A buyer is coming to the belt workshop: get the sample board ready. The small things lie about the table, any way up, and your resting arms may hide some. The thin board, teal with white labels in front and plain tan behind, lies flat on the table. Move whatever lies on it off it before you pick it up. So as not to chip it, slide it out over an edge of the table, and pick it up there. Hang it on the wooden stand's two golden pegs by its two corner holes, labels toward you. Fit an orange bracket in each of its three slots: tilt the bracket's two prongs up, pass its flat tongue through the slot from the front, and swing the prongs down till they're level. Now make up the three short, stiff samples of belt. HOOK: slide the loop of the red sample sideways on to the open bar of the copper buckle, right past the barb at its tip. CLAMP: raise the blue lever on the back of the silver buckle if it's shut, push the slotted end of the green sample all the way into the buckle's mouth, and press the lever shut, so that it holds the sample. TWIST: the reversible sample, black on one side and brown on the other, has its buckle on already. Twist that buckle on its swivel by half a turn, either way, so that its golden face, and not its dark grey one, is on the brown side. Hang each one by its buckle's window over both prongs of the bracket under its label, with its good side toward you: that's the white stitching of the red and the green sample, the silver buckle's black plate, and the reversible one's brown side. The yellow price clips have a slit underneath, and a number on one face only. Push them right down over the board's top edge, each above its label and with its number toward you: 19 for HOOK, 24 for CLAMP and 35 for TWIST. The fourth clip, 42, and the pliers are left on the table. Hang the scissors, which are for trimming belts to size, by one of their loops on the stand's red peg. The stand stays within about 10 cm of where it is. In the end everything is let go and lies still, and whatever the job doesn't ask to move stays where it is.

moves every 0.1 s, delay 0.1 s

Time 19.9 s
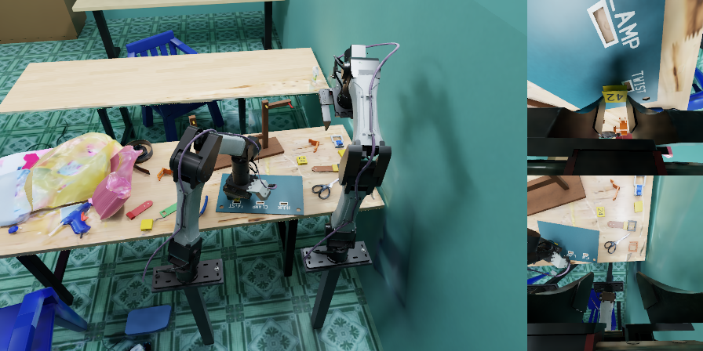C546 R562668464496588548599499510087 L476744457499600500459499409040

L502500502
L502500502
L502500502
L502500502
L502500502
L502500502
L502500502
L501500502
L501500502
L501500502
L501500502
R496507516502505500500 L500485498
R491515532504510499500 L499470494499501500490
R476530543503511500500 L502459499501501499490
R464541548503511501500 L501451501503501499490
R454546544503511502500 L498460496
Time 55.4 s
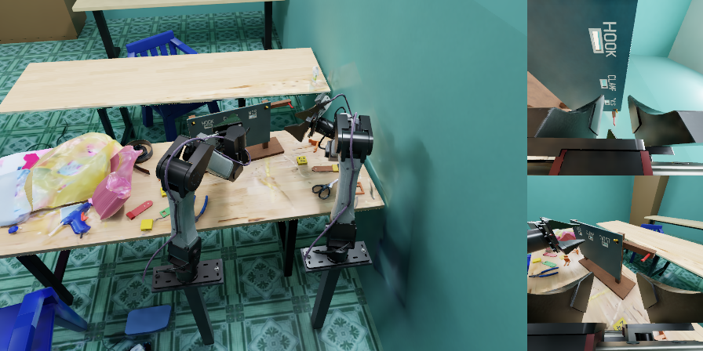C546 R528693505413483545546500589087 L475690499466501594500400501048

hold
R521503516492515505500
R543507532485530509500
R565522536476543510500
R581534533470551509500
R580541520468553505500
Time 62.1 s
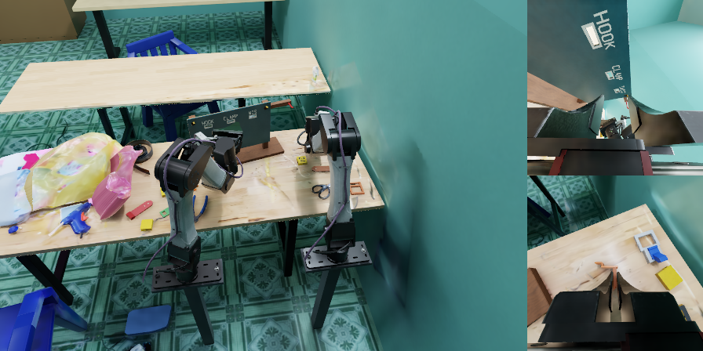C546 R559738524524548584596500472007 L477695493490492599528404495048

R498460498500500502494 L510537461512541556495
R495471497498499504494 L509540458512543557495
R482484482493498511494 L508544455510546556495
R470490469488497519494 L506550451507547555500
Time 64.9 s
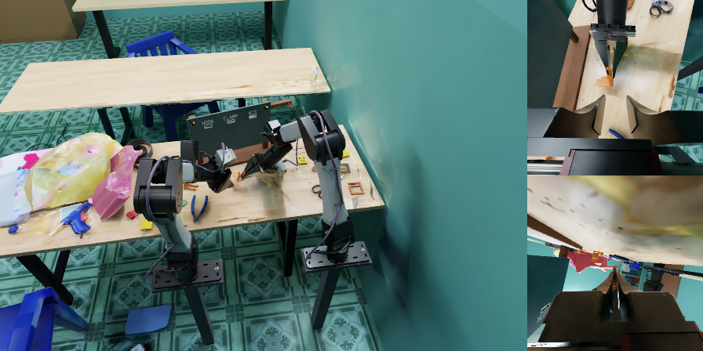C546 R484733470435575487543523412007 L475724460574548547544519412042

R501496491494500499494
R503498493496500498494
R502499495
R501499498
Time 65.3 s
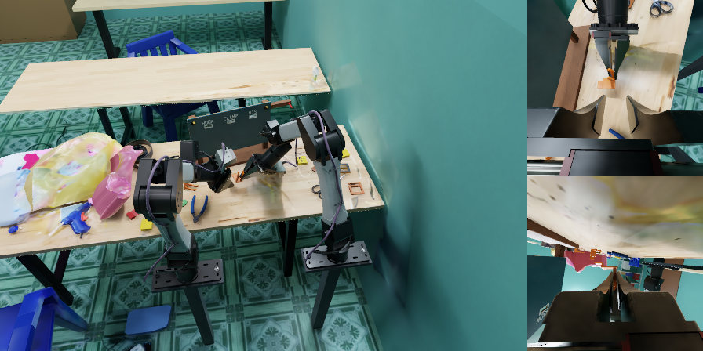C546 R484732467435574483543517411006 L475724460574548547544519412042

hold
R500498501
R500498502
R500498502
R500498502
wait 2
L504500510501499497500
L509500519503498495500
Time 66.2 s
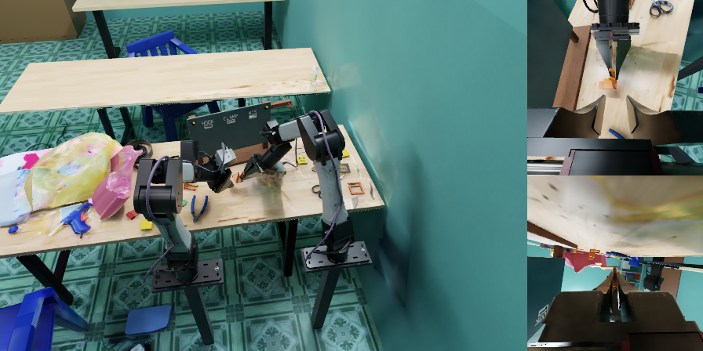C546 R484731467435574482543516411007 L475724460574548548544519412042

L514508519502499495500
L518515513500502496500
L516512507500503497500
L512507502500503498500
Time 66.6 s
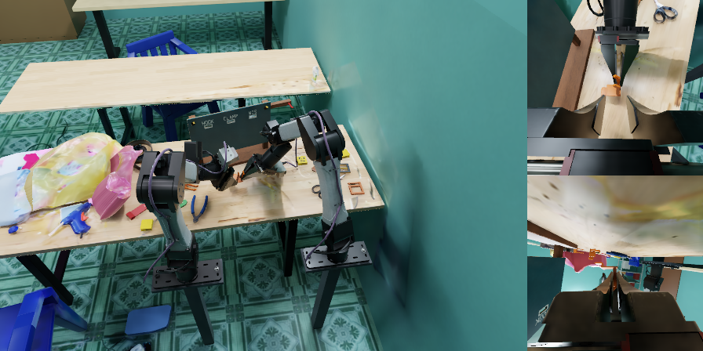C546 R484731467435574482543516411007 L478727464576544548545517413042

L508502501
L506502500
L505503499
L504504499
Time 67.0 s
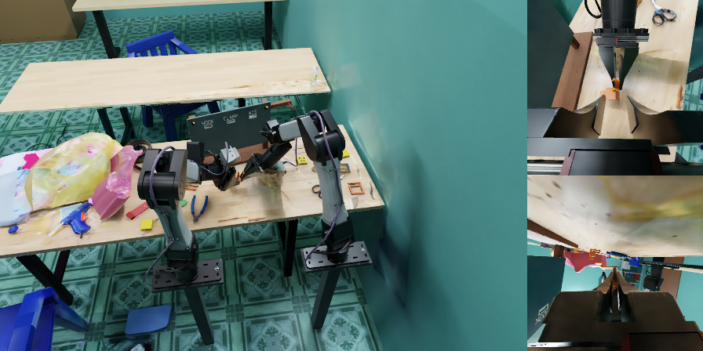C546 R484731467435574483543517411007 L479727465577543548544518412042

L504504499
L503504499
L502503499
hold
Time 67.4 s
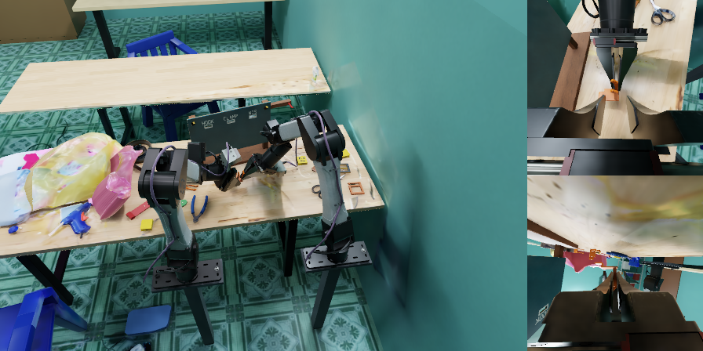C546 R484731467436574483543517411007 L480727465577543547544517412042

hold
hold
L500501499500500501460
L500501499500500501460
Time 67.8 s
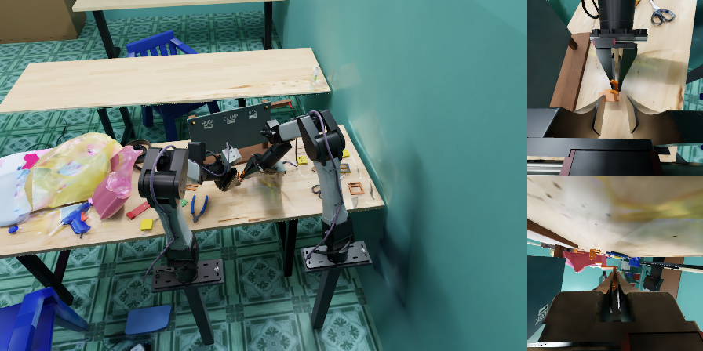C546 R484731467436574483543517411007 L481727465577543547544517412032

L499501499500499501478
L499501500500499501495
L499501500500499501495
L499501500500499501495
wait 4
R501501496499499500514
R503501493498499500514
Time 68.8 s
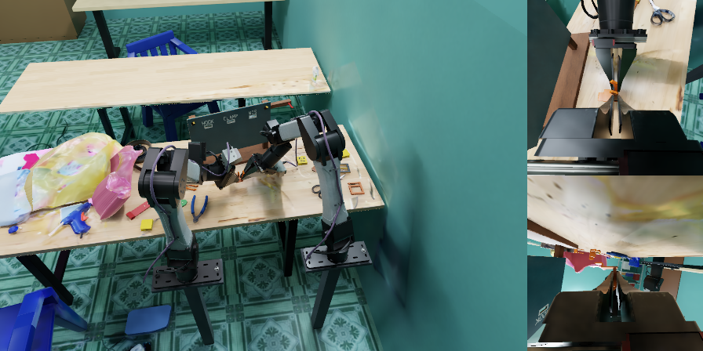C546 R484731467436575483543517411007 L481728465577543546543517412006

R511491497500499500512
R519481501501499501500
R521480503499500501500 L499498500500500499495
R520482504497502500500 L500496502501500498495
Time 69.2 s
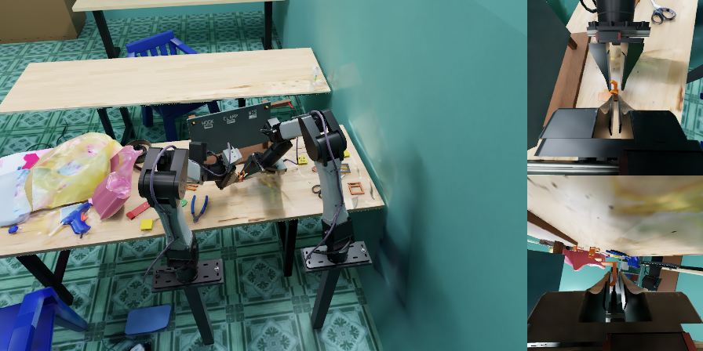C546 R485728467436575484545520413019 L481728465577544547544518412006

R514491501496502500500 L492481510506497495495
R509497496495501500500 L484465519511494493495
R507499496495501500500 L475447526517491490495
R506499497496501500500 L470434530521490488495
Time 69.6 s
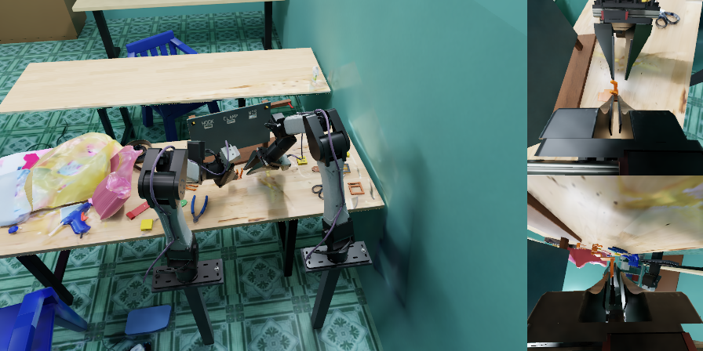C546 R488725469436575485544520412019 L478724468575540552548520415006

R505499498496501500500 L468429526522492488495
R505499499497501501500 L468429522522493490495
R504499499 L473438515520496492495
R503499499 L480445511518498495495
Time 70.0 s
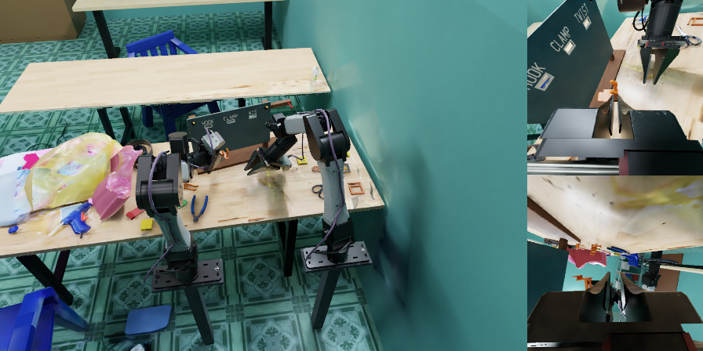C546 R489725469436575484544518412019 L467708476570523568561530427006

L490459506513500497495
L496469504510502498495
L499476502507503499495
L498481502506503499495
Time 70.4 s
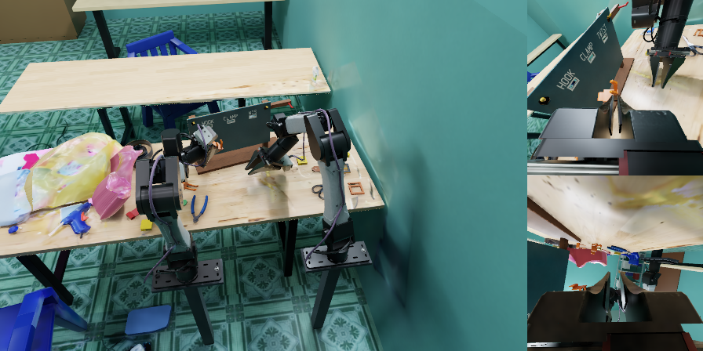C546 R490724468435574483543518411019 L464701477569516571564533431006

L497482510505502500495
L496483518504502500495
L496484517504502500495
L497493511
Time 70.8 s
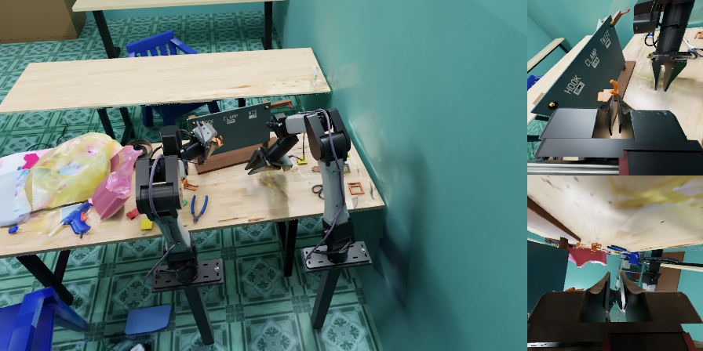C546 R490724468435574483543518411019 L463698479569513571564536431006

L498498503
L498497502
L498497503
L498497503
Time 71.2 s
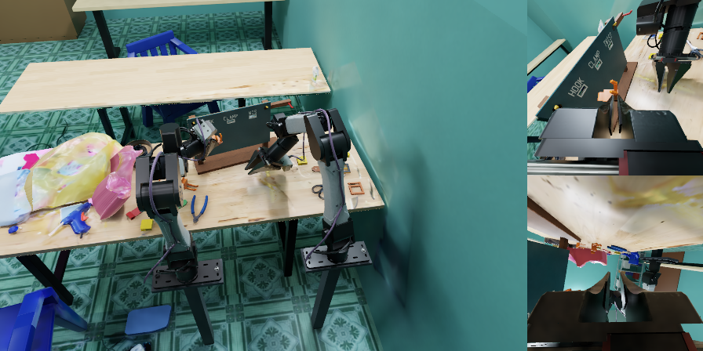C546 R490724468435574483543518411019 L463697481569513571563536431006

L497497503
L498498502
hold
hold
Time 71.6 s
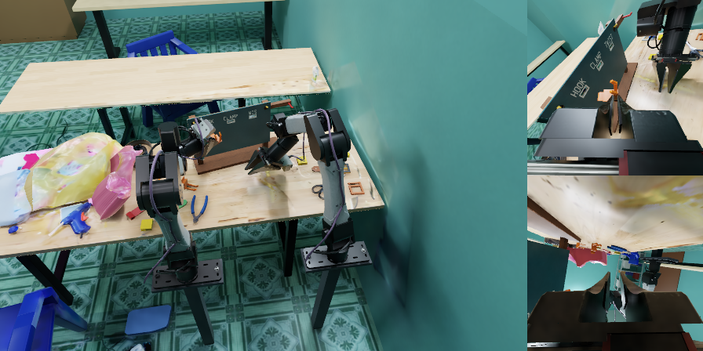C546 R490724468435574483543518411019 L463697481570512570563536431006

hold
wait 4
L499500501
L498500502499501500495
L496498506
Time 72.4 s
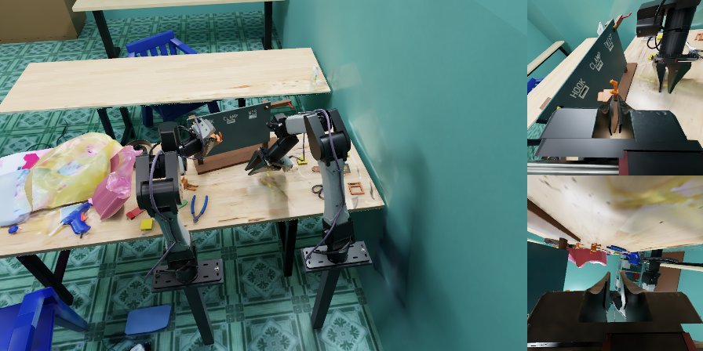C546 R490725468435574483543517411019 L463697481571512570562536431006

L495497509
L496496511
L497497511
L497498508499500500495
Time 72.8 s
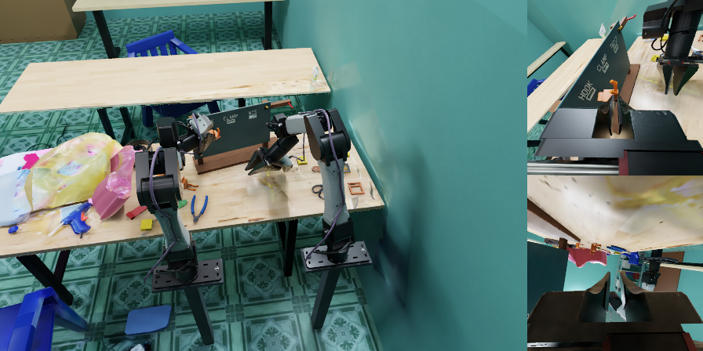C546 R490725468435574483543517411019 L461694485571512570562536431006

L498501506
L499503502
L499503501
L500502499
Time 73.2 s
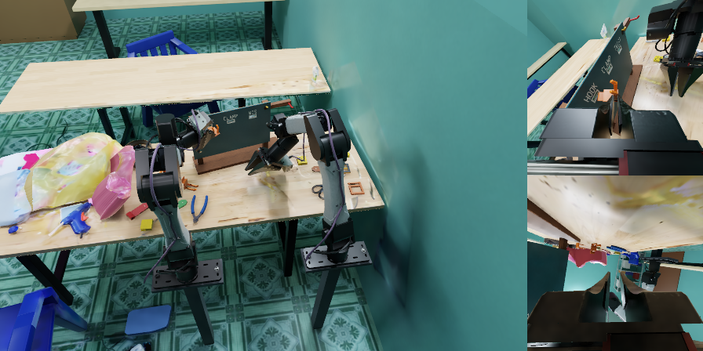C546 R490725468435574483543517411019 L460693487571512570562536431006

L500502499
L500503499
L500502499
L500502499
hold
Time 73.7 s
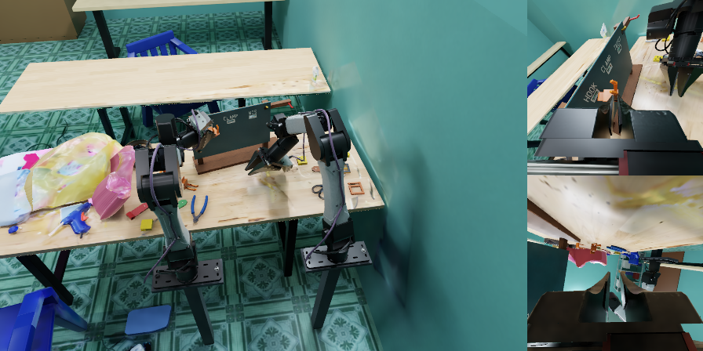C546 R490725468435574483543517411019 L460694487571512570563535430006

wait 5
L501501500
L500500502
L500499503
L499498505
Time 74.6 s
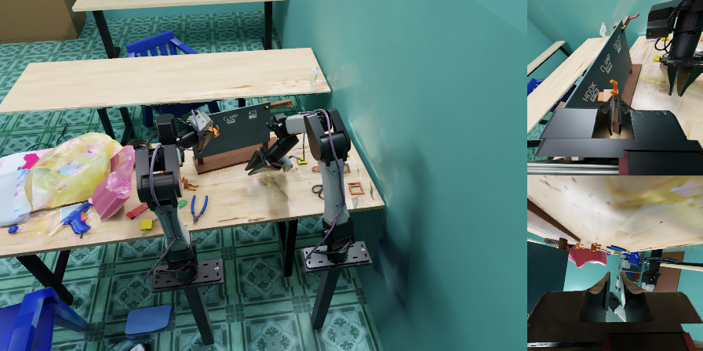C546 R490725468435574483543517411019 L460694487571512570562535430006

L499498505
L500501504499501500495
L501503502498502500495
L502507499497505502495
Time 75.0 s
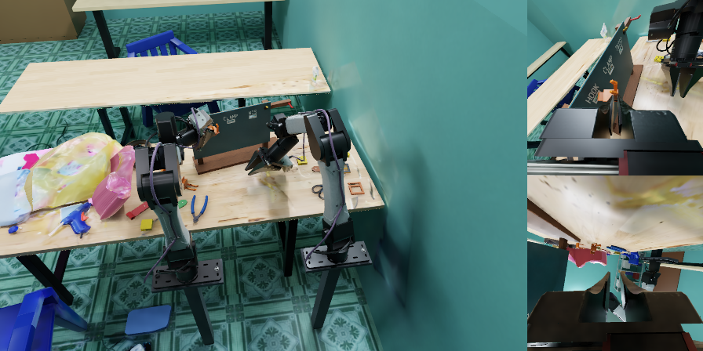C546 R490725468435574483543517411019 L460693489571512569562536430006

L502509497496508503495
L499504500497510503495
L496500503498510503495
L496498503499508503495
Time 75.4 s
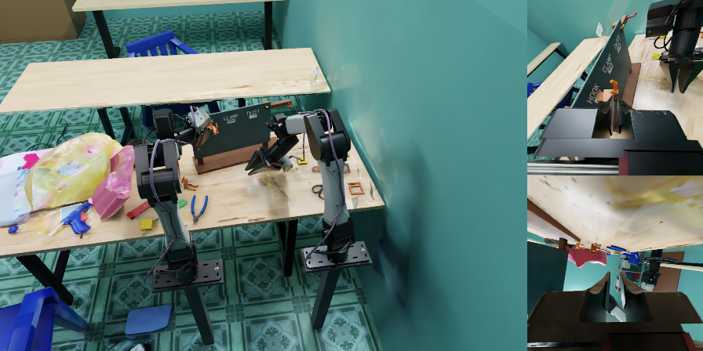C546 R490725468435574483543517411019 L459693490575515565557536426006

L498499501499507502495
L501503498498505501495
L502503498499503500495
L502503498
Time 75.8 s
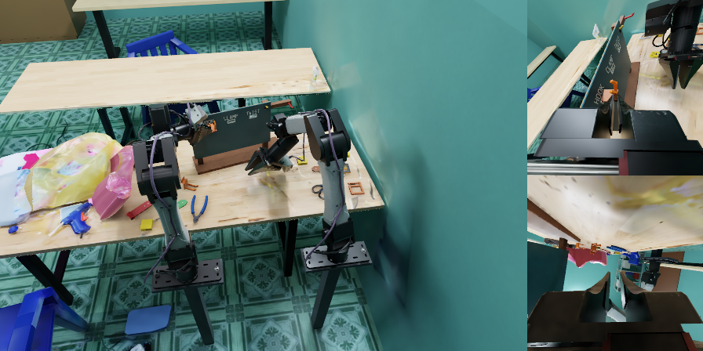C546 R490725468435574483543517411019 L457692491578517561552537423006

L502502498
L502503498
L502503498
L502503498
L502502498
L502502498
L502502498
L501502499
L501502499
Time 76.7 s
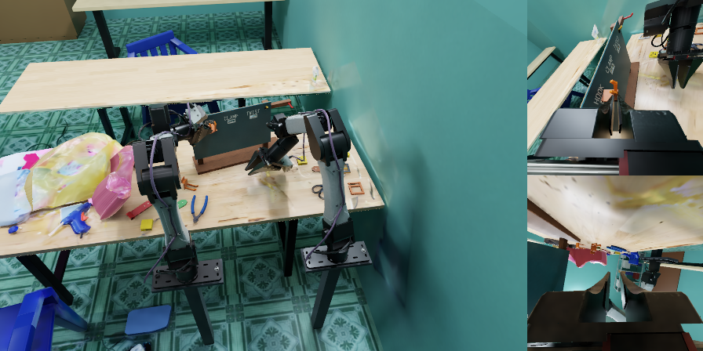C546 R490725468435574483543517411019 L458692491578517560551537423006

L501502499
L501502499
L501502499
L501502499
L500502499
L500502499
L500502499
L501507494497506502495
L501512489494511504495
L498509490495514505495
L496506490494513504495
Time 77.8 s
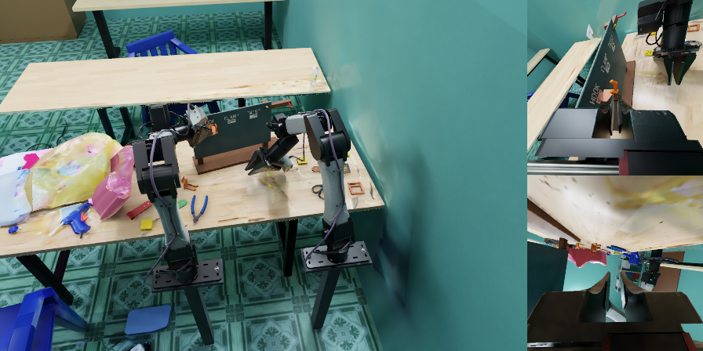C546 R490725468435574483543517411019 L458693490582519554545537419006

L494500497497511504495
L492495504499509504495
L492495506500506503495
L493497505501503502495
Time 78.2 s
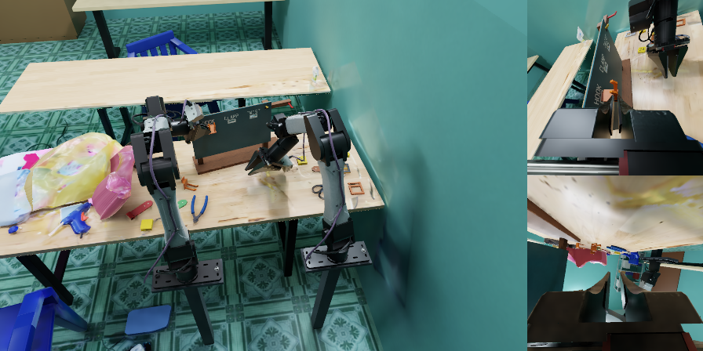C546 R490725468435574483543517411019 L457693491586523544534538414006

L495499503505501503495
L495498504508500503495
L496494505512500504495
L497490505516500506495
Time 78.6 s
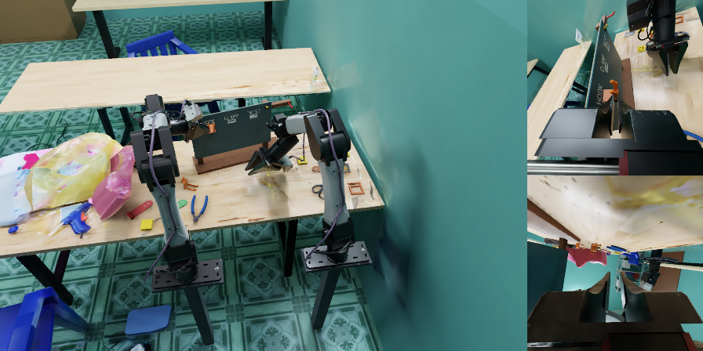C546 R490725468435574483543517411019 L456693492587523543531540414006

L497491505520499508495
L497491505522498509495
L496491506524497510495
L495491506524497511495
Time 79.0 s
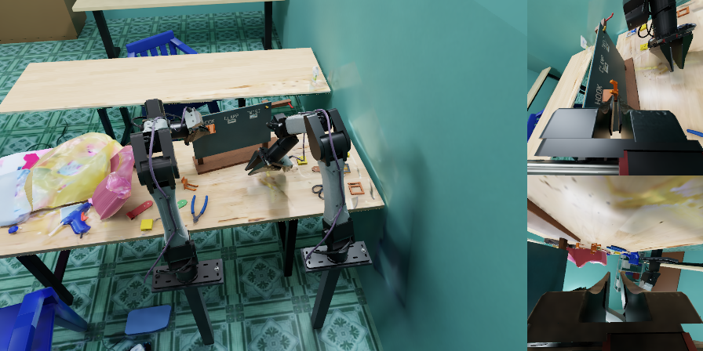C546 R490725468435574483543517411019 L456694491587520544529552419006

L494491507525496511495
L493492508525495512495
L494491508526494512495
L494490509525494511495
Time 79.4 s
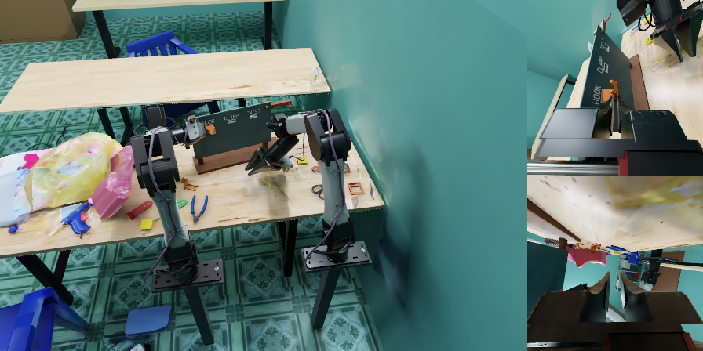C546 R490725468435574483543517411019 L456696491586517548525568431006

L495489508526495511495
L496488508526495511495
L496488508526495510495
L496487507526495510495
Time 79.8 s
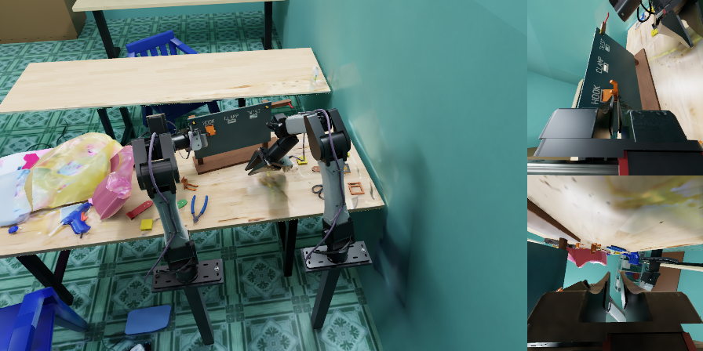C546 R490725468435574483543517411019 L456698491585514551520581445006

L496491508525495510495
L496495508524496509495
L496495509525496509495
L497495509525496509495
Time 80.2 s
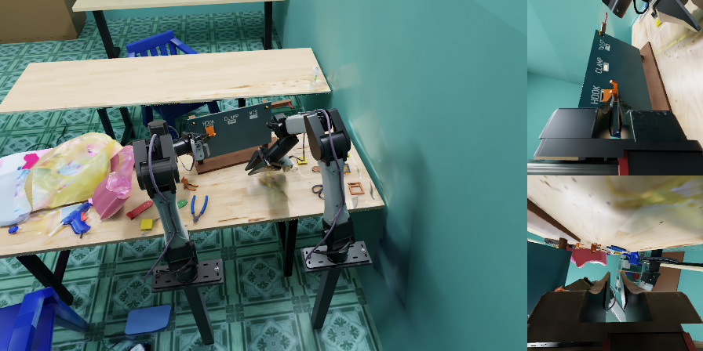C546 R490725468435574483543517411019 L456699490584510554514591460006

L497495508525496509495
L497495507524496508495
L497495509523496508495
L496494510522496507495
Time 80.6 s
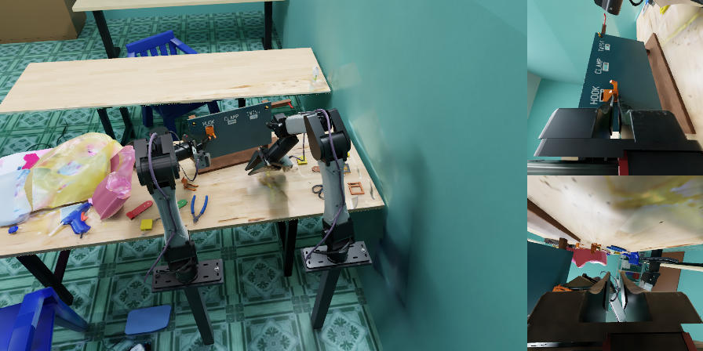C546 R490725468435574483543517411019 L455701491583506556508597478006

L495495510518496506495
L495496509514496505495
L496498508510496504495
L496500507507496503495
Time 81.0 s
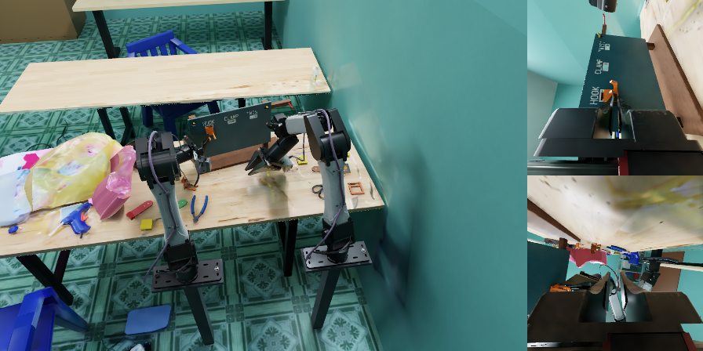C546 R490725468435574483543517411019 L455702492583503556503599490006

L496500506505496502495
L496500506503496501495
L496499505502496501495
L496499505502496501495
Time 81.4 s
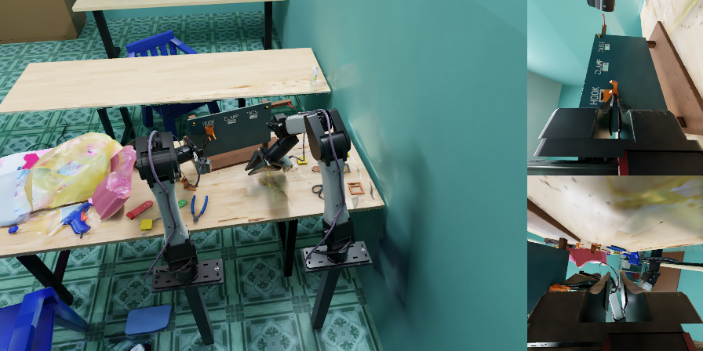C546 R490725468435574483543517411019 L455703492583502556502600493006

L496499505502496500495
L496499505502496500495
L496499505501496500495
L497499504501496500495
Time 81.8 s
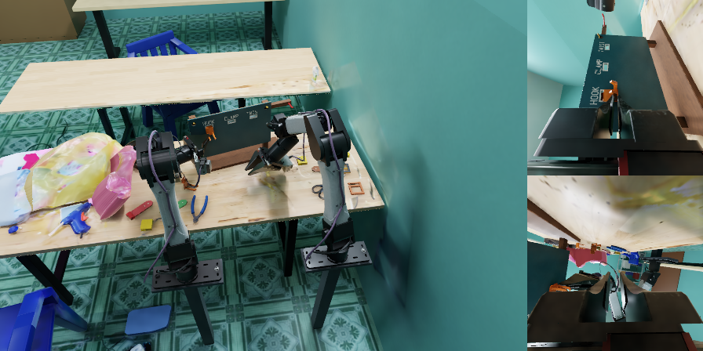C546 R490725468435574483543517411019 L455703493583502556502600495006

L497499503500497500495
L498499503
L499499502
L499499502
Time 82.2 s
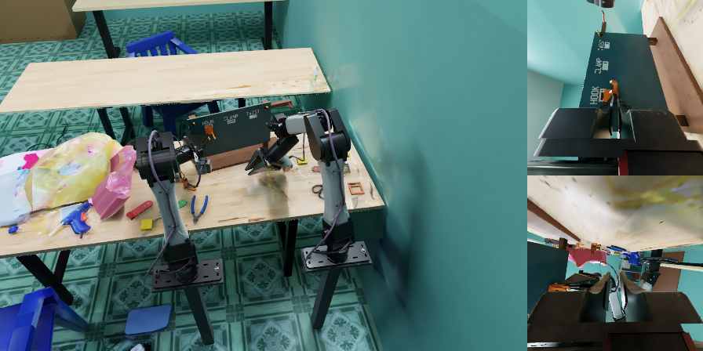C546 R490725468435574483543517411019 L454703493582502558501600495006

hold
hold
hold
L500499501500499500514
L500499501500500500507
